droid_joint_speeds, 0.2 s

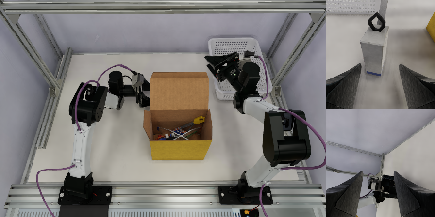R joints 3 95 51 43 -23 69, 473 -180 255, 89 45 -2, 13 -31 -94, 56. L joints -13 139 74 58 76 6, 446 44 54, 3 -100 -4, -100 -3 3, 69. Camera -167 1 954, 51 1 -86, 0 -100 -1

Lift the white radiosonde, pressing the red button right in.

[0.00, 0.00, 0.00, 0.00, 0.00, 0.00, 0.33, -0.09, 0.06, 0.07, 0.10, -0.07, -0.10, 0.17]
